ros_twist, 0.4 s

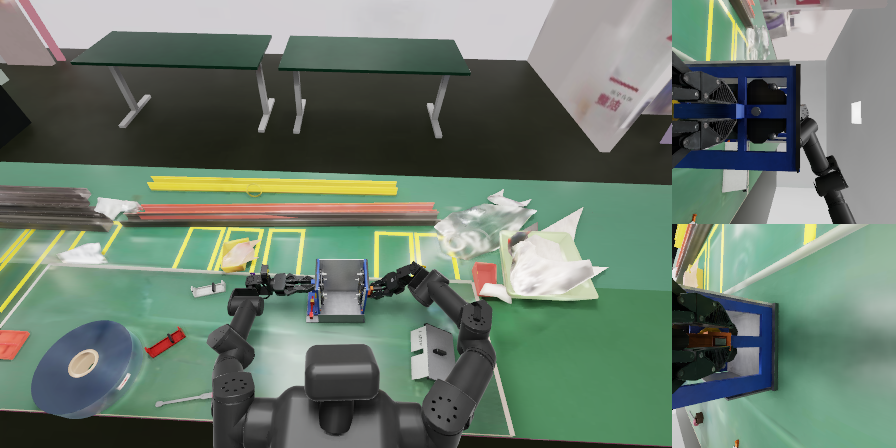R 533 -129 107, 0 70 -71, -100 -3 -2, 23. L 523 112 193, 4 -100 5, -100 -4 0, 18. Camera -105 0 1324, 64 2 -77, 4 -100 1

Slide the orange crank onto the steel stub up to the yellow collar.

right_twist: {linear: {x: -0.004, y: 0.019, z: 0.005}, angular: {x: -0.01, y: -0.04, z: -0.02}}
right_gripper: {position: 0.007}
left_twist: {linear: {x: 0.000, y: 0.000, z: 0.000}, angular: {x: 0.00, y: 0.00, z: 0.00}}
left_gripper: {position: 0.003}
